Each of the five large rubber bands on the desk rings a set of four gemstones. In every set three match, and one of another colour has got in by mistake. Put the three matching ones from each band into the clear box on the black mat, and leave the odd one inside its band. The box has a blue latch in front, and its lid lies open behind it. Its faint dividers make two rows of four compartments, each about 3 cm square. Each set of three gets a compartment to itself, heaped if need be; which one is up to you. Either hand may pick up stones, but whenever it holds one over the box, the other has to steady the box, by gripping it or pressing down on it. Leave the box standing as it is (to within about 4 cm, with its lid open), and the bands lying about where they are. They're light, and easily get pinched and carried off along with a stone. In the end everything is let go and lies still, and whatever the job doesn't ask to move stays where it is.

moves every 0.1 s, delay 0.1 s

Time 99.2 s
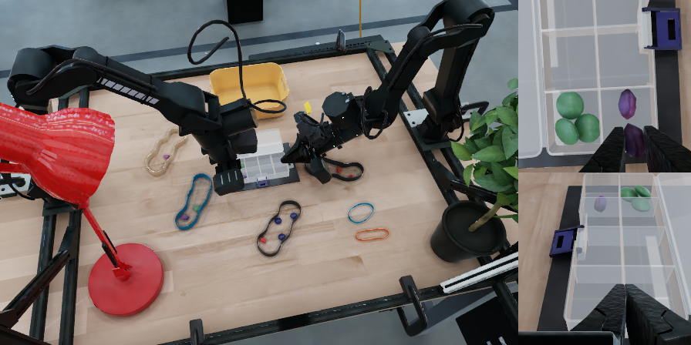C556 R510690385416552484480498598000 L486689375529595508522502402010

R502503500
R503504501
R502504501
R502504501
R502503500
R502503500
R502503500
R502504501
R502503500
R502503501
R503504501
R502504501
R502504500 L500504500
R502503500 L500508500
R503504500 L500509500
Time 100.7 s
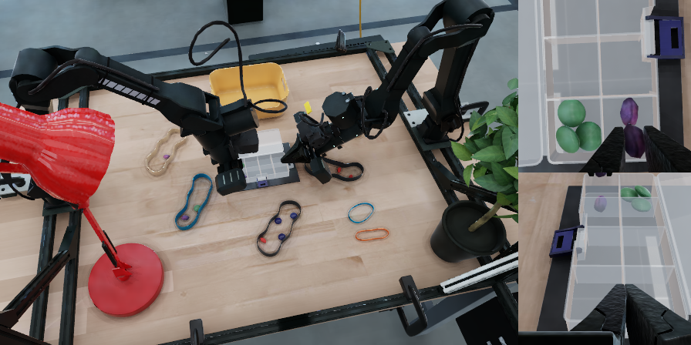C556 R510690385416552484480498598000 L486690376530595509522502403010

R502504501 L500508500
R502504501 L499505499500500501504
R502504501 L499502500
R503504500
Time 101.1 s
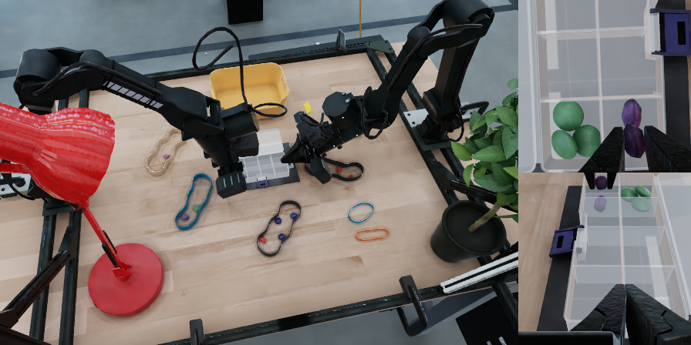C556 R510690385416552484480498598000 L486693376529595509522502403011

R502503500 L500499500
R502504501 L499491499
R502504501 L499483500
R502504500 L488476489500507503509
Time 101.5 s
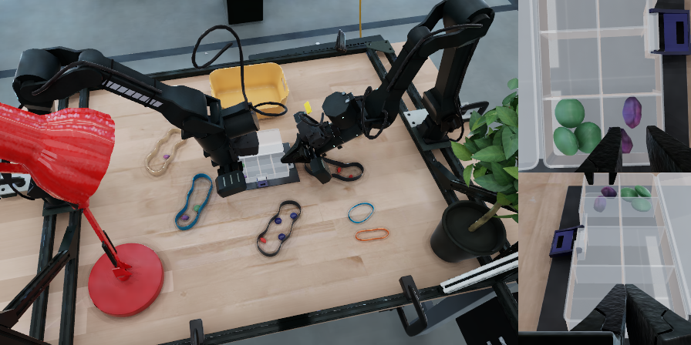C556 R510690385416552484480498598000 L486691376529595509522502403013

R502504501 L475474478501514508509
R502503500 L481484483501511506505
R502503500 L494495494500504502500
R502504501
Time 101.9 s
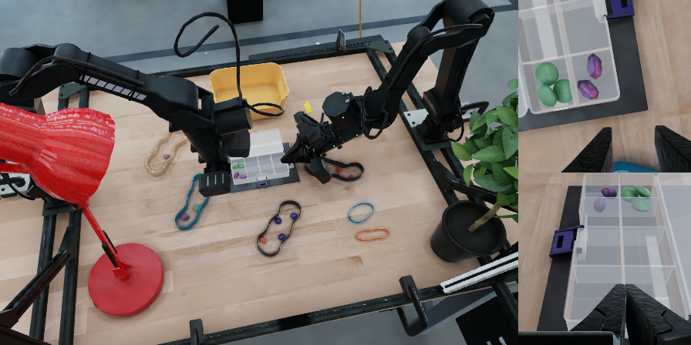C556 R510690385416552484480498598000 L480683370524597506509504401021

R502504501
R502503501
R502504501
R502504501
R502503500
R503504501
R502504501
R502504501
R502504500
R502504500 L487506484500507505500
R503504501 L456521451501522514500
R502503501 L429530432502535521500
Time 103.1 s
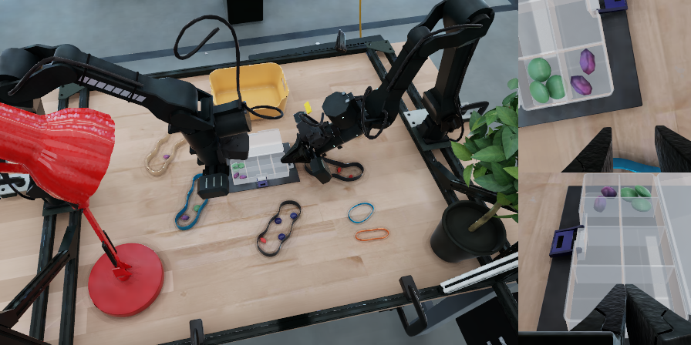C556 R510690385416552484480498598000 L476685365520598505503504400021

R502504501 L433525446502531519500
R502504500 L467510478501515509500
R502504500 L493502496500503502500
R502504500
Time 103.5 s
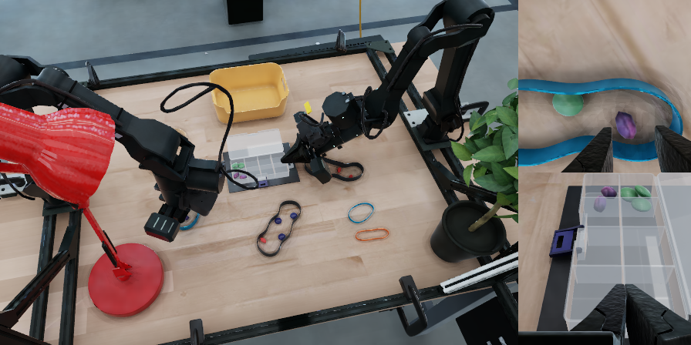C556 R510690385416552484480498598000 L456692348501600503470503405021

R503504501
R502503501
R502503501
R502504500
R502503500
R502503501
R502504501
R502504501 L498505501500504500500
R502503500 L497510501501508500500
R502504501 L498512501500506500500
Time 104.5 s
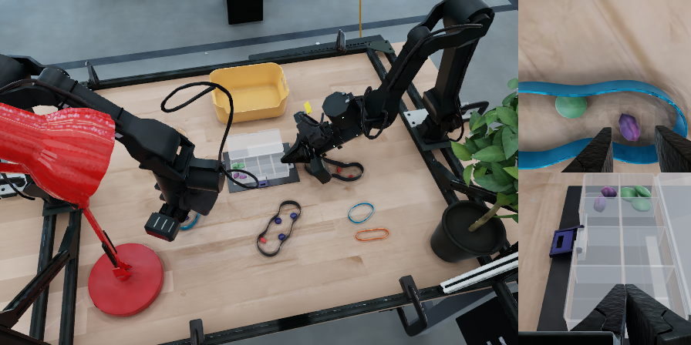C556 R510690385416552484480498598000 L456693349501600503467503406021

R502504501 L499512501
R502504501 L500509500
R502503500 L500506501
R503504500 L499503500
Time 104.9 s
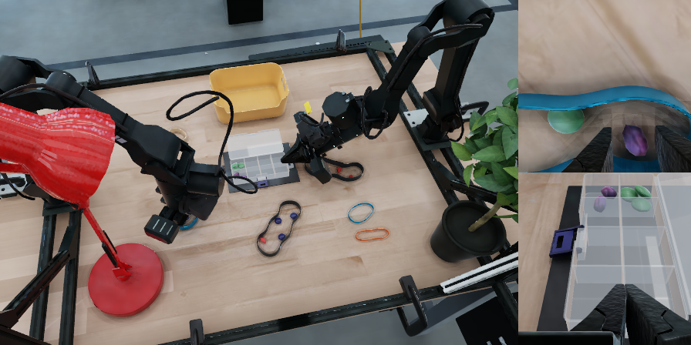C556 R510690385416552484480498598000 L455697349502600503463503407021

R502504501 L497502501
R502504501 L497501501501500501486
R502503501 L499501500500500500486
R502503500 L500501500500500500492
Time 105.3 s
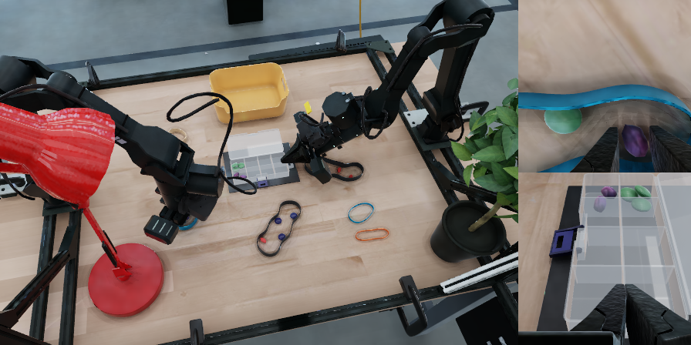C556 R510690385416552484480498598000 L455697349502600503463503407013

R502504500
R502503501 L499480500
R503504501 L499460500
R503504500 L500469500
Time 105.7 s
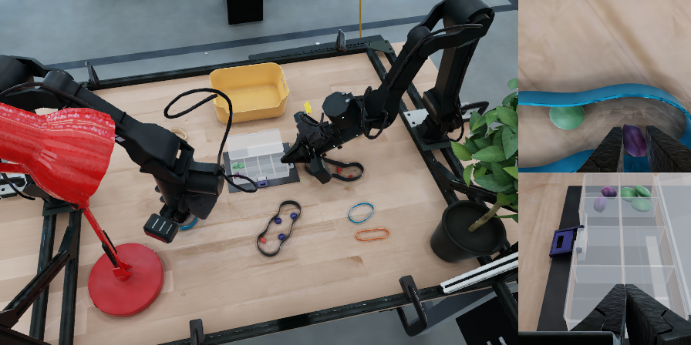C556 R510690385416552484480498598000 L455693349502600503463503407011

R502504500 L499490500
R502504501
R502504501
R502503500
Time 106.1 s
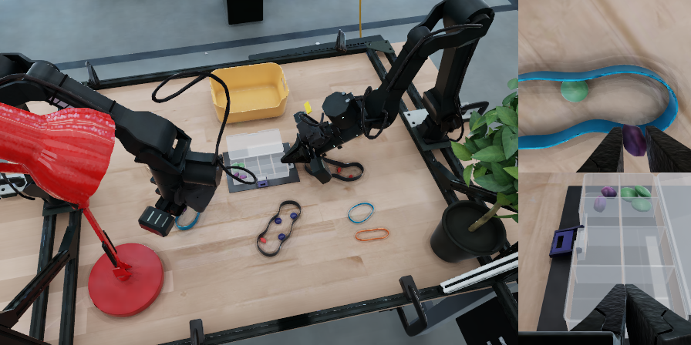C556 R510690385416552484480498598000 L455688349501600503463503407011

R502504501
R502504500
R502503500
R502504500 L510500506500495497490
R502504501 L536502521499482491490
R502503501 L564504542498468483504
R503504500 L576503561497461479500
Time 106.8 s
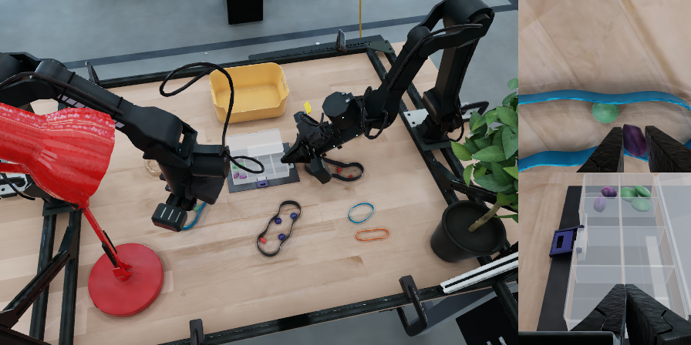C556 R510690385416552484480498598000 L464688354509600503478505403011

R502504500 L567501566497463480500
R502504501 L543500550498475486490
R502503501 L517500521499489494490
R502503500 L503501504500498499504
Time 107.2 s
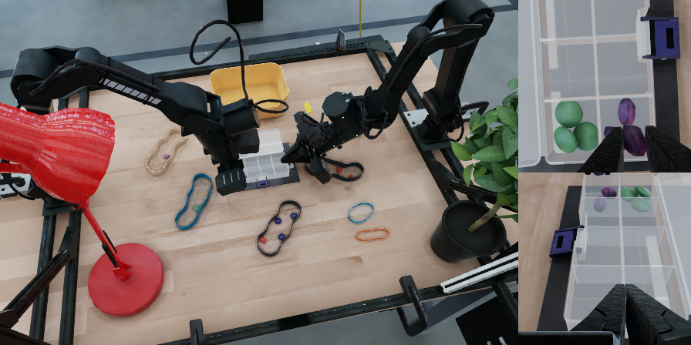C556 R510690385416552484480498598000 L487689376530595508522502402011

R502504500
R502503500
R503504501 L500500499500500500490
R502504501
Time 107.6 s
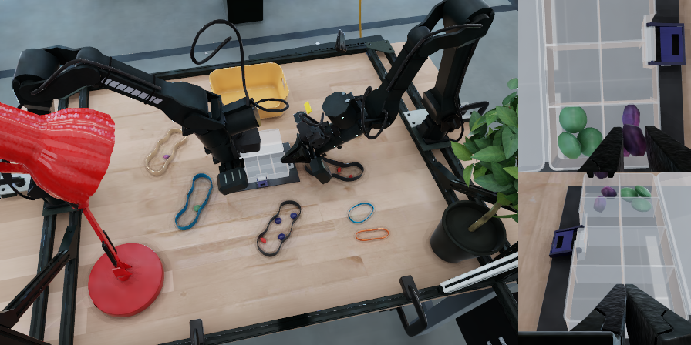C556 R510690385416552484480498598000 L487689376530595509522502403011

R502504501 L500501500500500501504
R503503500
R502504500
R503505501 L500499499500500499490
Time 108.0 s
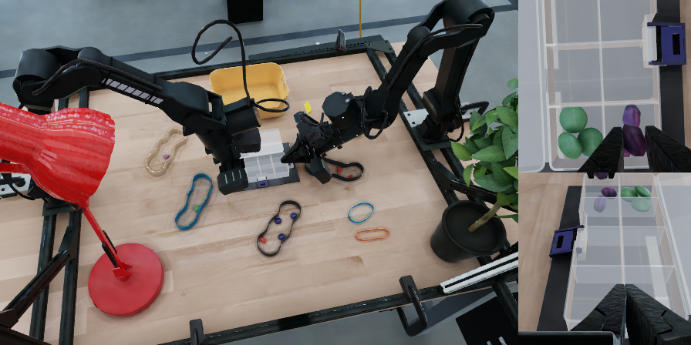C556 R510690385416552484480498598000 L487690376529595509522502403011

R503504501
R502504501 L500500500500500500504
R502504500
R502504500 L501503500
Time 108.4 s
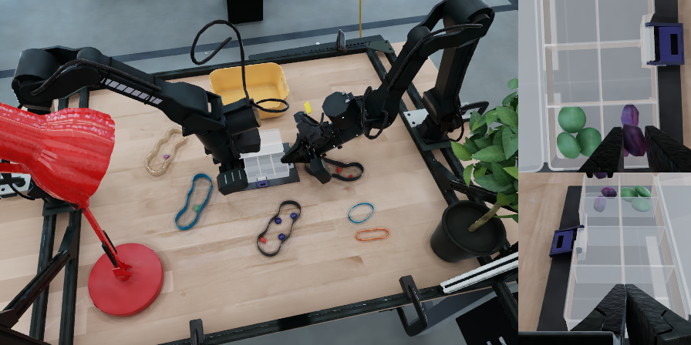C556 R510690385416552484480498598000 L487690376530595509522502403011

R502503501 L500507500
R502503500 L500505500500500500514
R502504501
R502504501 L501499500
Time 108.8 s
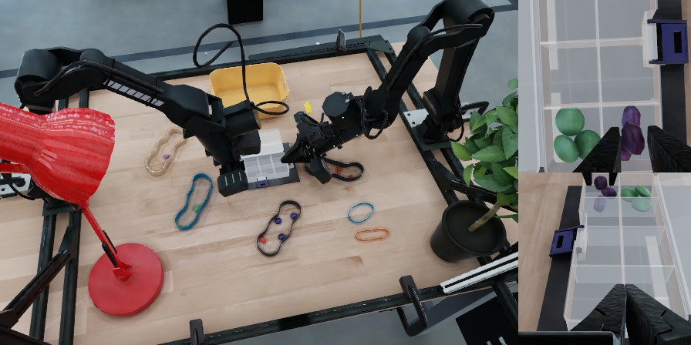C556 R510690385416552484480498598000 L487691376530595509522502403018

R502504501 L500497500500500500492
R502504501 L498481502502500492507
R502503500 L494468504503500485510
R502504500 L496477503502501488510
